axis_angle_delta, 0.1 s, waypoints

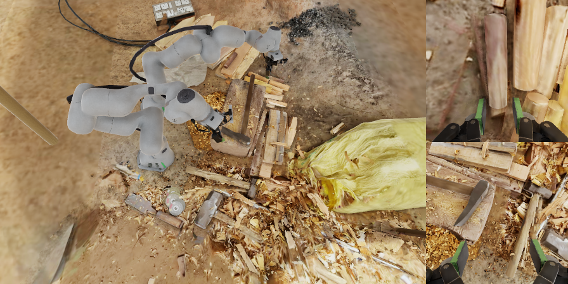R 346 -245 371, 44 0 -90, 3 -100 1, 88. L 730 369 31, 2 -25 -97, -40 -89 22, 40. Camera 260 -875 1524, 3 45 -89, 100 -7 0

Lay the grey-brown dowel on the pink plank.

left position: 0.3 -0.2 -1.0; rotation: 0.62 -0.76 -0.20 1.0; gripper: 4.0
